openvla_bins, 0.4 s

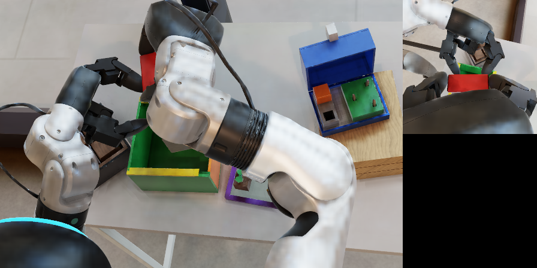R -66 -77 717, -48 45 75, -12 -88 45, 56, tips -22 53 131, -25 116 125, -51 43 53. L -80 -40 791, 93 8 37, -11 -87 48, 46, tips 21 53 128, 19 103 126, 47 33 51. Camera 854, -23 -41 -88

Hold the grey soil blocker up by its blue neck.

128 128 128 128 128 128 30 128 128 128 128 128 128 128 128 128 128 127 128 129 128 128 110 128 128 128 128 128 128 128 128 128
